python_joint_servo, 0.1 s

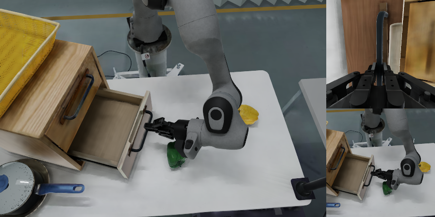R joints 7 55 -2 -75 -48 77 7, 576 -146 124, -52 -79 -34, -18 -28 94, 11. Camera 915 -188 884, -46 13 -88, 30 95 -2
arm.servo_j([0.116, 0.965, -0.027, -1.312, -0.835, 1.346, 0.117])
arm.gripper.move(0.011)

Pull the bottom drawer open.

arm.servo_j([0.116, 0.964, -0.027, -1.313, -0.836, 1.348, 0.117])
arm.gripper.move(0.050)
